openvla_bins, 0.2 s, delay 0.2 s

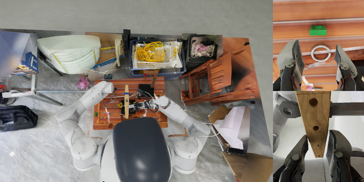R -53 119 1112, -99 12 -4, 0 30 95, 31. L -215 -13 1319, 2 4 100, 100 -1 -2, 55. Camera 1325, 0 -30 -95

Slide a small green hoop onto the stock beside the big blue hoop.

128 128 128 128 128 128 27 128 128 128 128 128 128 112
